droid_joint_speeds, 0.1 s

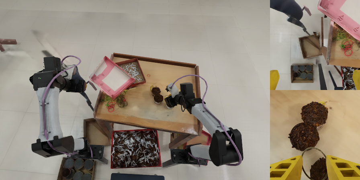R joints 13 78 48 -22 -16 -21, 334 -187 119, 52 41 -75, 63 -78 1, 30. L joints 13 78 98 -84 6 12, 276 358 296, 45 -1 -89, -1 -100 1, 94. Camera -121 27 957, 51 1 -86, 5 -100 2

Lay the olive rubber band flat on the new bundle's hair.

[-0.27, 0.07, -0.01, 0.00, -0.11, -0.17, 0.71, 0.00, 0.00, 0.00, 0.00, 0.00, 0.00, 0.00]
